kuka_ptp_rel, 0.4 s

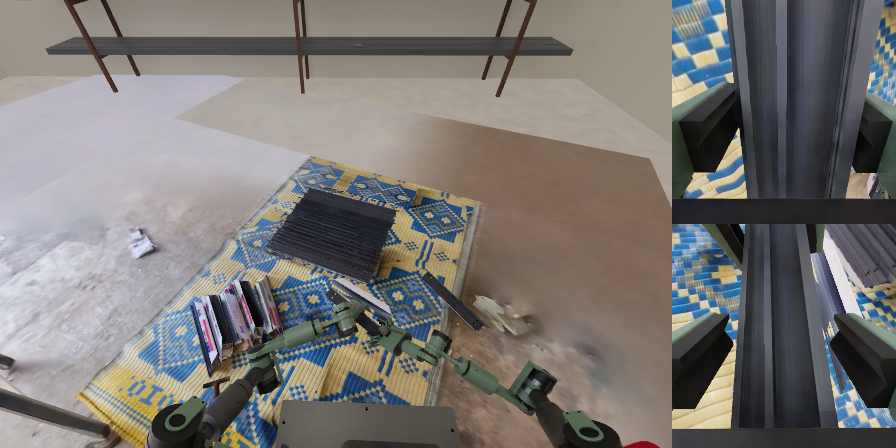R joints 132 -75 -134 -92 24 57 15, 521 -54 199, 60 47 -65, 72 -66 19, 62. L joints 35 99 -37 -64 -27 75 -120, 578 13 191, 37 -22 -90, 69 -58 43, 52. Camera -43 76 1418, 70 3 -72, 4 -100 -1

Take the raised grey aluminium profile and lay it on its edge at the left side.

R: PTP_REL {A1 -0.20, A2 -0.13, A3 0.18, A4 -0.12, A5 -0.40, A6 -0.03, A7 0.27}
R: GRIP(70.4)
L: PTP_REL {A1 0.01, A2 0.00, A3 -0.01, A4 -0.06, A5 0.00, A6 0.01, A7 0.00}
L: GRIP(10.1)
